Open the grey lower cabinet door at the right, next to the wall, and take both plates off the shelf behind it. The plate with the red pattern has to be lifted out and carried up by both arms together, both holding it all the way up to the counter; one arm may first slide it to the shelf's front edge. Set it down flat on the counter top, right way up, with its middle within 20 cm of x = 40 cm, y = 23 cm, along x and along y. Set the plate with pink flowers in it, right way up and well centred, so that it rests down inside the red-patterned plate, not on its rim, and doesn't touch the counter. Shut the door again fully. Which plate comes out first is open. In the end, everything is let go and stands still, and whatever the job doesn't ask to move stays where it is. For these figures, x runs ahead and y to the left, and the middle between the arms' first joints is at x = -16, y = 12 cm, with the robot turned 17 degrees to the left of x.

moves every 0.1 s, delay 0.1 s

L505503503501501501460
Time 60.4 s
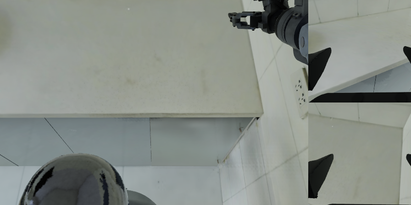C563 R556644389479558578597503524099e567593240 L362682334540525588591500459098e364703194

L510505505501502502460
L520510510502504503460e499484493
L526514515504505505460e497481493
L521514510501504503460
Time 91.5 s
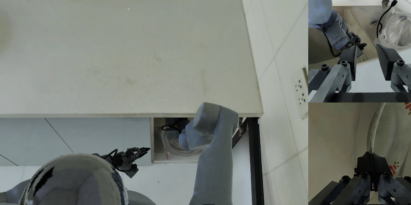C563 R526830409490560579492420560004e544697333 L490797343575550543456587476030e357733272

R504502465497496500498 L503503502500499500500
R505502464498496500498 L505506505499498501500
R507502463498497499498 L511513510498497502500
R509502463 L515518515498495502500
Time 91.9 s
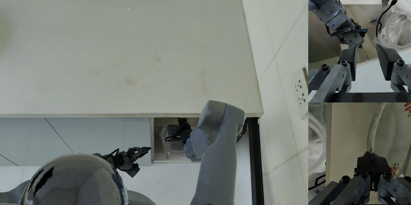C563 R527830396485562577489421561004e547694333 L491798345574551544456586474030e359735272

R512502465498499500498 L519522518498494502500
R515503467 L519525518498494503500
R513503478 L512518513499495503500
R513503478499499499498 L512519514499495503500
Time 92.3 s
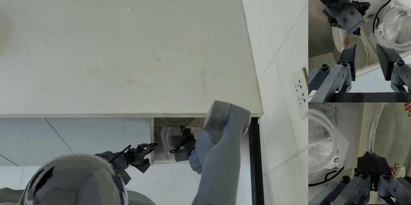C563 R530830384484563576488422562003e551693332 L499805351569554549456584468030e370742275

R517503474499498499498 L517523517498494503500
R517503479 L515517513498496502500
R517503480499498499498 L512519514498496502500
R519503477499497499498 L515523519498494503500e532513505
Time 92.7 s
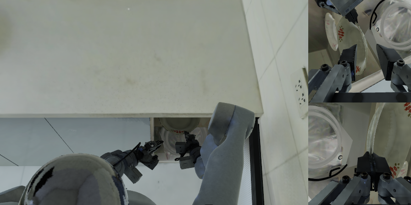C563 R534830376482563576486422561003e554693331 L505812357564557552456582463030e380747277

R518503481 L514516513499496502500e526510503
R516502486499498499498 L511518513499497502500
R515502485500497500498 L513523517499497502500
R514502489 L512513513
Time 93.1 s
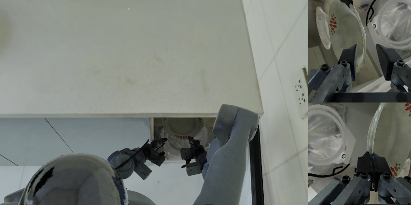C563 R538830370478563574483423561003e557694330 L511820362559559554456580460030e390751279

R510502493 L508513512
R507501496499499499498 L510515513500499501500
R507501495 L510510510
R506501497 L506510508
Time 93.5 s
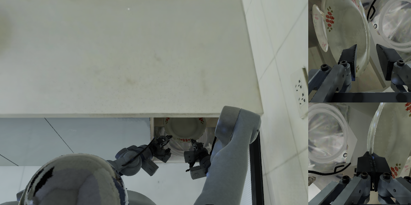C563 R541831367477563574482423561003e558694329 L516824367558560555457580459030e398752282

R504501499 L506510509
R504501499 L508508508
R504501499 L505506506e506497512
R504501499 L504505505e504496512
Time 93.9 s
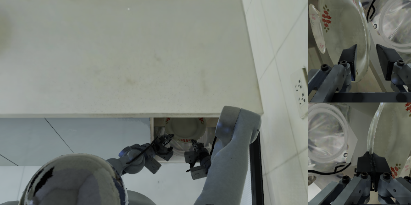C563 R541831367477564574482423561003e558694329 L518828370558560555457580458030e402753284

R503501499 L504504505
R502501499 L504504503
R502501500 L505503502
Re495502501 L505502502
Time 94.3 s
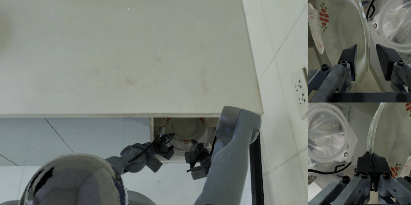C563 R542831366477564574482423561003e558694329 L519829372557560556457580459030e404752287

Re495502502 L504503502
L504503503e503497509
L503502502e502497509
R498500500 L502500502
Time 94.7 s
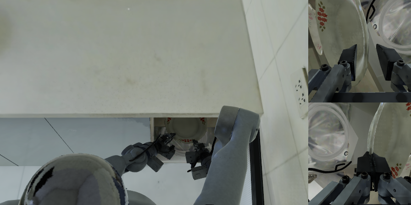C563 R543831366478564574482423561004e558694329 L520830372558560555457580458030e405751289

R498500500
R498500500 L502500500
R498500500 L502499500
L502499500
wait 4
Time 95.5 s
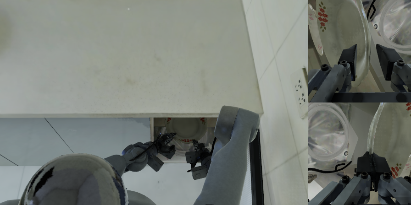C563 R543831366478564574482423561004e557694329 L521830373558560555456580459030e405751290

hold
L500501500500500500471
L500500500500500500471
L500500500500500500482
L501498500
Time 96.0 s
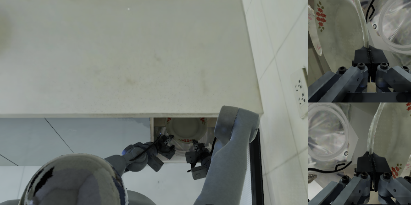C563 R543831366478564574482423561004e557694329 L520831372557560555456580458004e405751290

L501498500
L501498500
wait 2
R499498499 L501497499499500499498
R499496498499500500498 L502496498
R500490495497500499498 L502490495497500498498
R500485492495500498498 L502486492495500498498
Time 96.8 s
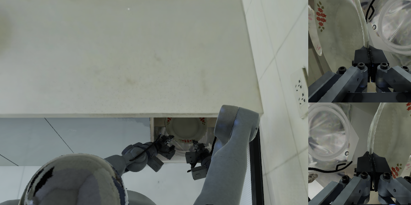C563 R543830365478565573482424563004e557691330 L520830371558561554456579457004e404751289

R502472485492500497498 L504474485491500497498
R504461479489500496498 L506465479489500496498
R505452476488501497498 L508455478489501495498
R505449474488502497498 L508453476488502495498e483493507
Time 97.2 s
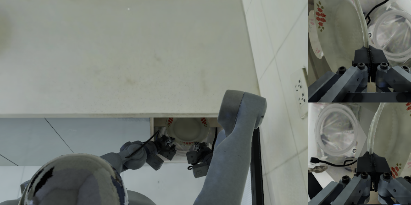C563 R543818358481575563479434572004e557674333 L521820364560566545459574446004e399750289

R505448475489503498498 L508450477489503496498e486491511
R505447476489503498498 L508449479490504497498
R506447476490504498498 L509449480490504498498
R506447477490504498498 L509448481490504498498
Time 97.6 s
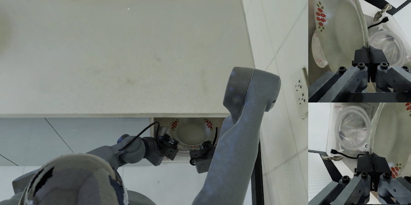C563 R546798347486586549480449584004e554645331 L524802354564571530459565436004e395747293

R505447477490505499498e497429468 L509448482490505498498
R505446479490505499498e499429459 L509448483491505498498
R504446480491506500498 L508447485491505498498
R504446481491506500498 L507447485491505498498
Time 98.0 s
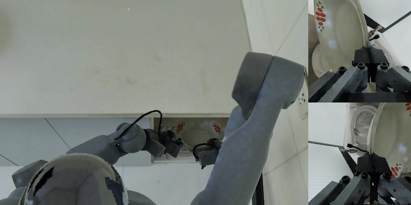C563 R548777338491593536486463592004e551617318 L527782345566574514455554429004e396744299

R503446481491505499498 L507447486491505498498
R503445482491505499498e496447430 L507447486491506498498
R502446481492506499498e504454422 L506448486492506498498
R500446483494507500498 L504448488493506499498e505476532
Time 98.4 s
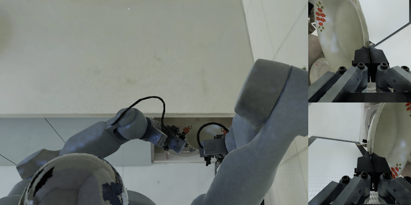C563 R550755329494597521493478597004e543594295 L529762336568573497449544426004e400740307

R498447482494506499498 L502448487493506499498e501471534
R497447482494506499498e491479425 L501449487494507499498
R495448481495506499498e501486420 L499449486495507498498
R492447484497506499498 L497448489496506498498e499470526
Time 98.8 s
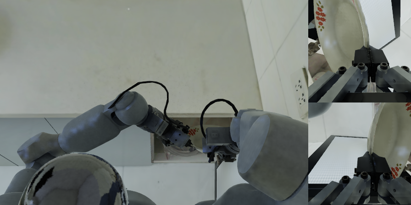C563 R549734320497599511504489599004e537583266 L530741329567572482442536427004e403730319

R489447487500504499498 L493447493499505498498e492464528
R486447491502503499498e494506428 L489447497502504498498
R478453501506501499498e508512433 L480450506506502499498
R472457513510499500498 L474453517510499499498e475459518
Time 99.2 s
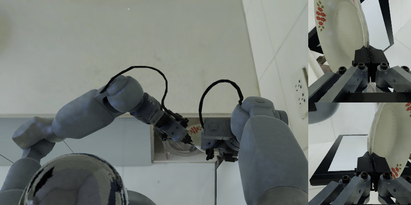C563 R545712315499599510511490599004e532582238 L526721325567570477438537431004e401718328

R473471521511496500498 L474466524510497500498e468459513
R478483526510495500498e526508487 L478478528511496500498
R480490527509495501498e539507496 L480484528510495501498
R486493518507496501498 L487489519506497500498e478475502
